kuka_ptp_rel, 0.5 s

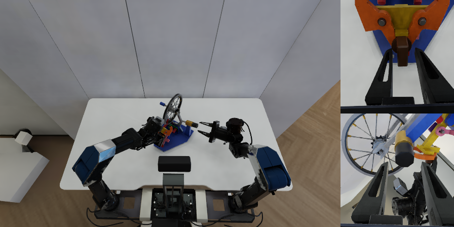R joints 13 95 -33 -38 44 118, 323 -139 161, 50 81 -30, -70 18 -69, 41. L joints -44 100 -69 24 7 -12, 287 80 123, 49 -30 -81, -51 -86 1, 30. Camera -139 4 951, 57 2 -82, 2 -100 -1

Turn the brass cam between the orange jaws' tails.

R: GRIP(42.0)
L: PTP_REL {A1 -0.12, A2 0.48, A3 -0.56, A4 0.39, A5 0.42, A6 -0.44}
L: GRIP(0.0)
